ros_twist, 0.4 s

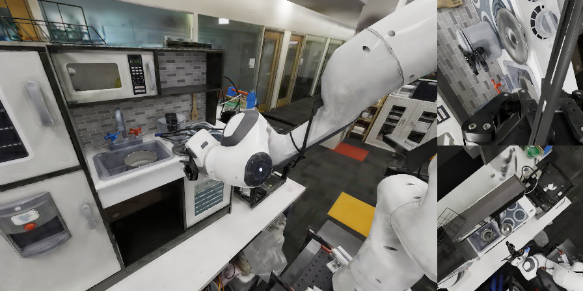R 562 257 567, 91 -4 -41, -37 37 -85, 26. Camera 88 518 910, 66 -58 -48, -64 -77 5

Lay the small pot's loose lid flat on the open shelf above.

twist: {linear: {x: 0.012, y: -0.138, z: -0.077}, angular: {x: -0.75, y: -0.44, z: 0.24}}
gripper: {position: 0.026}
